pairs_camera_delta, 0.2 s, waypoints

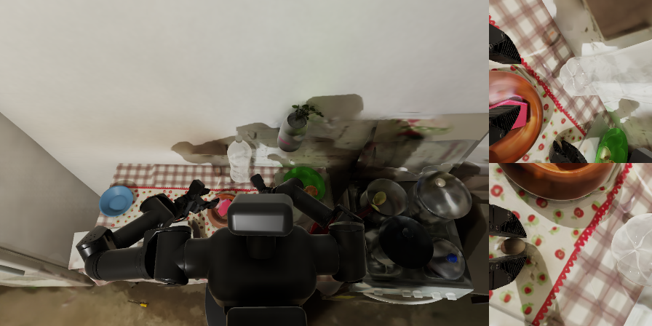R 76 204 1466, -16 22 96, 85 -47 25, 23. L -152 156 1378, 50 -12 86, 72 60 -34, 55. Camera 1399, -1 -49 -87

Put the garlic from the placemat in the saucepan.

R: position x=+7 y=-17 z=-25 rotation rx=+1.0 ry=+0.2 rz=+1.5 grip=-23 | L: position x=+0 y=+0 z=+0 rotation rx=+0.0 ry=+0.0 rz=+0.0 grip=+1
